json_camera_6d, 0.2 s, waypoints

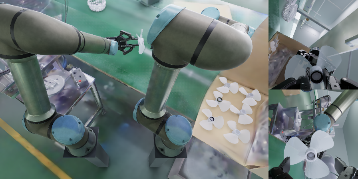R 86 -266 864, -98 6 20, -19 -60 -78, 87. L 17 -263 885, 98 -3 -18, -12 -87 -48, 28. Camera 864, 1 -53 -85
{"right": {"position": [0.086, -0.266, 0.864], "rotation": [-0.076, 0.800, -0.596, -0.193, -0.598, -0.778], "gripper": 0.087}, "left": {"position": [0.017, -0.263, 0.885], "rotation": [0.139, -0.493, 0.859, -0.116, -0.870, -0.480], "gripper": 0.028}}

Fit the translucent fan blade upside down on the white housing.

{"right": {"position": [0.084, -0.265, 0.867], "rotation": [-0.080, 0.796, -0.600, -0.176, -0.604, -0.777], "gripper": 0.087}, "left": {"position": [0.017, -0.264, 0.885], "rotation": [0.139, -0.490, 0.860, -0.114, -0.871, -0.478], "gripper": 0.000}}
